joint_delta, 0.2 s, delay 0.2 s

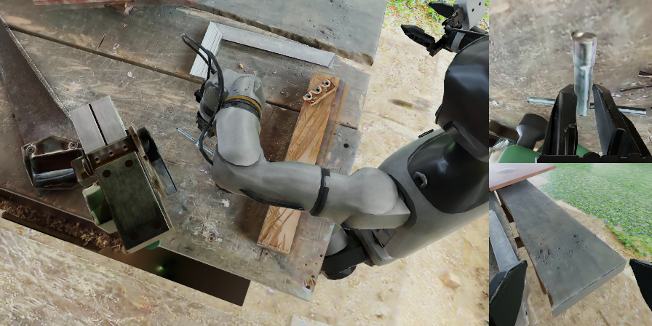R joints -6 -16 -33 -46 11 65 40, 302 -210 145, 92 26 -29, 26 -96 -2, 82. L joints -95 70 -101 -2 -27 63 -54, 298 271 59, 9 25 -96, -89 -41 -19, 14. Camera -51 355 828, 31 -15 -94, -44 -90 0

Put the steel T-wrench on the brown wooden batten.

L472453561125527620530486
